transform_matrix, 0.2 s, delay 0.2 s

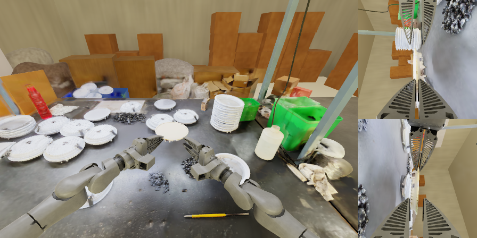R 429 -8 102, 82 57 -2, 5 -3 100, 32. L 449 119 110, 82 -54 -19, -16 11 -98, 5. Base. Camera -119 25 586, 84 0 -54, 0 -100 -1
right matrix: -0.572 0.046 0.819 0.429 0.818 -0.030 0.574 -0.008 0.051 0.998 -0.021 0.102; gripper: 0.032
left matrix: -0.547 -0.158 0.822 0.449 -0.837 0.110 -0.536 0.119 -0.006 -0.981 -0.192 0.110; gripper: 0.005
base: 0.000 0.000 0.000

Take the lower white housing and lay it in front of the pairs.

right matrix: -0.572 0.043 0.819 0.437 0.819 -0.032 0.573 -0.004 0.051 0.999 -0.016 0.103
left matrix: -0.567 -0.151 0.810 0.447 -0.824 0.110 -0.556 0.112 -0.006 -0.982 -0.187 0.111; gripper: 0.000
